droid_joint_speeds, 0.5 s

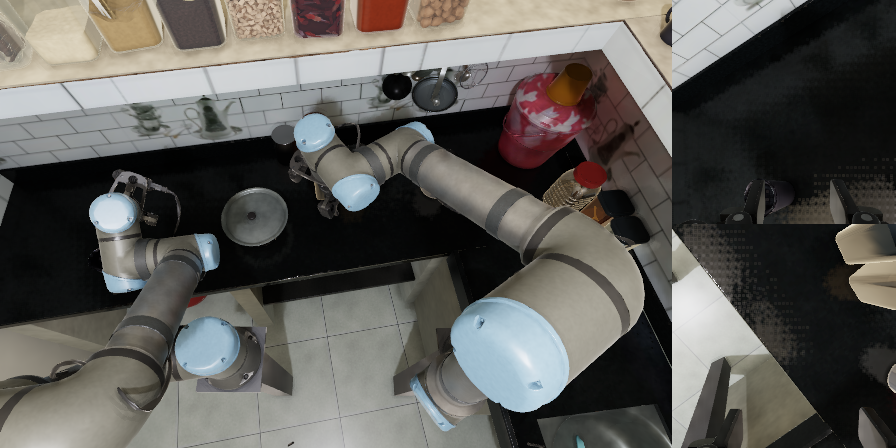R joints 124 -84 107 -111 -102 -31, 373 31 441, 13 -17 -98, 90 -40 19, 78. L joints 98 -111 149 -160 -70 25, 343 584 422, 46 38 -80, -9 -88 -47, 46. Camera -126 43 1276, 46 0 -89, 1 -100 0

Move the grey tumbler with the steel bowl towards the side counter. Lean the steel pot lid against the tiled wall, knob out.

[0.21, 0.75, -0.65, 0.17, -0.03, -0.24, 0.20, 0.45, 0.89, -0.16, -0.50, -0.09, 0.60, 0.71]
